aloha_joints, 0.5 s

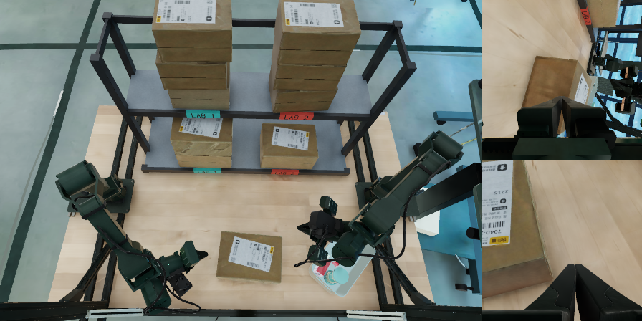R joints 45 82 57 -38 39 54, -143 -157 164, 21 69 -69, 95 -32 -3, 0. L joints -54 106 59 -20 -60 23, -211 133 106, 34 -82 -46, 21 -41 89, 0. Camera -331 45 1028, 43 -2 -90, 0 -100 3
[-0.942, 1.857, 1.032, -0.355, -1.054, 0.404, 0.00, 0.793, 1.425, 0.989, -0.666, 0.680, 0.938, 0.00]

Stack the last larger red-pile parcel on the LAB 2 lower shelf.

[-0.942, 1.857, 1.032, -0.355, -1.054, 0.404, 0.00, 0.872, 1.749, 1.129, -0.591, 0.600, 1.298, 0.00]
